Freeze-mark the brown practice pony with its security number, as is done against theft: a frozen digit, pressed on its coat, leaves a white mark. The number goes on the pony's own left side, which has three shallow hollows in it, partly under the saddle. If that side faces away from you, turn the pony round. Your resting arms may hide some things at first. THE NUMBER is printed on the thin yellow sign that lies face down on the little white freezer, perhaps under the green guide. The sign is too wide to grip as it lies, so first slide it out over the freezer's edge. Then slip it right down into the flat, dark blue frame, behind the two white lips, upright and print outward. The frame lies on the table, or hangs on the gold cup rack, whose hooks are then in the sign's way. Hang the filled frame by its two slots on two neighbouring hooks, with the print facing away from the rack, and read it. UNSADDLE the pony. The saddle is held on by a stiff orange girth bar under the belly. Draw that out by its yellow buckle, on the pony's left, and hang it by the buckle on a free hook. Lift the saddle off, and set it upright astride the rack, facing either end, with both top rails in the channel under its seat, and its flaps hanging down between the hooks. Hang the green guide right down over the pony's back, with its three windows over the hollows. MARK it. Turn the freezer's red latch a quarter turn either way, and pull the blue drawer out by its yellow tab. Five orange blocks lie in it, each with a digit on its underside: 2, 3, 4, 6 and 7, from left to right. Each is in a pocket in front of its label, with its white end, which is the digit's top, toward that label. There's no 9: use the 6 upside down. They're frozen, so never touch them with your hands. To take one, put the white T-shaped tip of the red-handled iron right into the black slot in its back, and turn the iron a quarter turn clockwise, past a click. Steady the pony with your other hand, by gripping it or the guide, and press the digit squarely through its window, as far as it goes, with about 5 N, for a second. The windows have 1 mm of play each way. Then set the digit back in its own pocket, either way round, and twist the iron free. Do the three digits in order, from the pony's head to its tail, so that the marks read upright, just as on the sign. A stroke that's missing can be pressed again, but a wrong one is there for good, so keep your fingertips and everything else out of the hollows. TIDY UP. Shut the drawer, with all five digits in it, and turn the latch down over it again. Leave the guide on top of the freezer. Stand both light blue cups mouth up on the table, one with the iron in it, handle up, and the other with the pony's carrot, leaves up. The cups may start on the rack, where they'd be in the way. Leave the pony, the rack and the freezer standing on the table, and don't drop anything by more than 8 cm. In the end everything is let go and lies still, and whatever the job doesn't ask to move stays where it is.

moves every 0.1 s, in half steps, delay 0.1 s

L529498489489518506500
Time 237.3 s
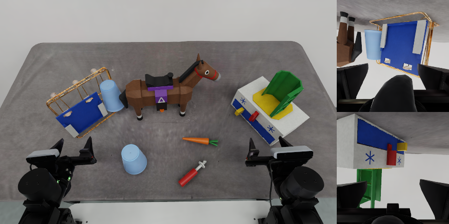C558 R579643315502525597400507501089 L429642313501526596401512498088

L555496476477538514500
L578494462470556519500
L584498453468562520500
L581502446469566523500
L576502443472568521500
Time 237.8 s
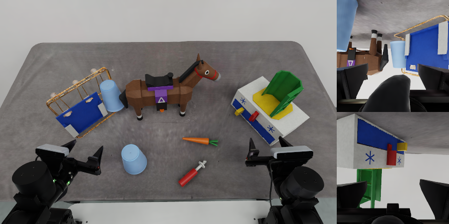C558 R579643315502525597400507501089 L444640305531547583406503533088

L573508449476568522500
L572510452478570520500
L563522469484566519500
L556530482486564518500
L546534494491552515500
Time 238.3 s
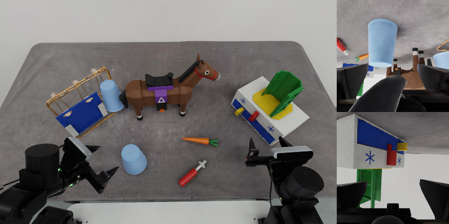C558 R579643315502525597400507501089 L457644297554566552430501571088

L538528505498542510500
L524512504501526504500
L514498503504514501500
L508492501505506497500
L506494499
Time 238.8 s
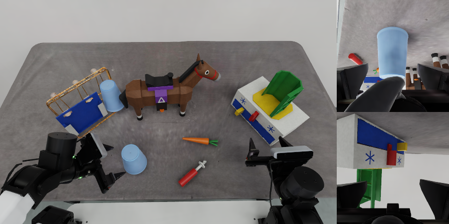C558 R579643315502525597400507501089 L462649298558572537447499585088

L504496499
L505498497
L502500498
L502500498
hold
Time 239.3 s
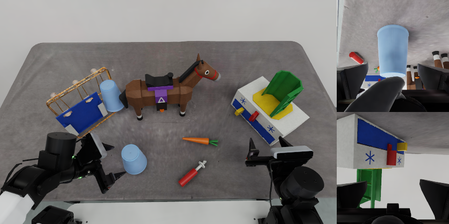C558 R579643315502525597400507501089 L463648298560571537448499585088

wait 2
L515516509
L528530515498498500500
L519524518
L514518521502494500500
L515520517
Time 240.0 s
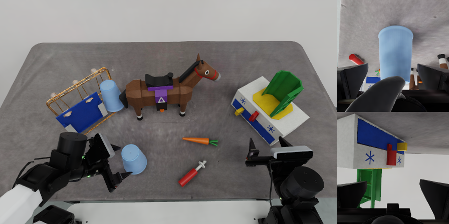C558 R579643315502525597400507501089 L467653299561571535449501586088

L517522515
L512512514
L508510514
L506510511
L506512511
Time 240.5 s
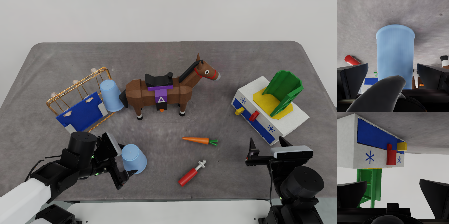C558 R579643315502525597400507501089 L470657301561571536449501586088

L506512511
L506512511
L506510509
L502506509
L499502506
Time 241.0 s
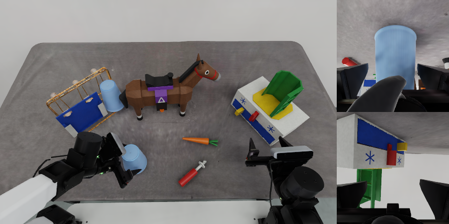C558 R579643315502525597400507501089 L473659302561571536449501586088

L497502504502496502460
L495502503502496502460
L495502503502498502460
L495502503500498502460
L497502504500498502460
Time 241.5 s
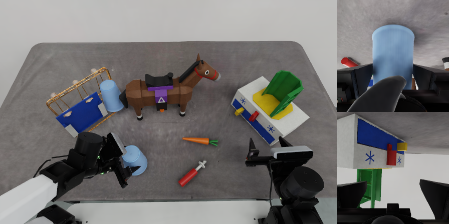C558 R579643315502525597400507501089 L473659303561571536448500586069

L497502504500498502460
hold
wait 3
R492466499493486480492 L498470502
R487434495489474459492 L498438502
R474416497486458444487 L540432505485492483490
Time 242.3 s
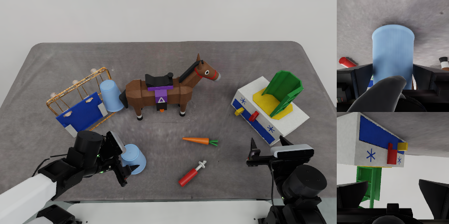C558 R579639315501527596401513497084 L472656304559572538447499585068

R470430496481450437491 L576450508467482467490
R467446500479444439486 L605464518454474455490
R467454504480440441490 L619458528453470448490
R464466509484436446485 L626456532451468444490
R463472511485432448490 L628452532451468444490
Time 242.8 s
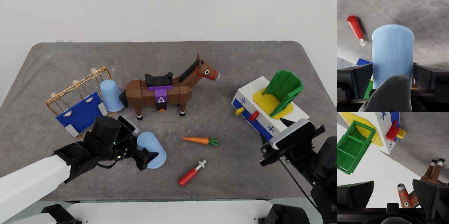C558 R572621317479546586429554454061 L493647309570564530436539566068

R462480517488428455485 L626450534451470444490
R461484523491424460490 L624448533452472442490
R462490529496422469486 L618450532452472442490
R461494533497422475490 L614450532452474442490
R466500530499434484489 L606452532452476442490
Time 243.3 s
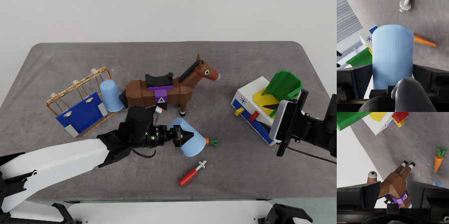C558 R564618324453561563483564425039 L519640318585544529449581527068

R469502527502446490494 L600456533452476442490
R478500510500468498500 L590462531450478442490
R486500499500484502500 L584464530450480442490
R491498494499494504500 L570470527452482442490
R493498497497496504500 L561474522454484443490
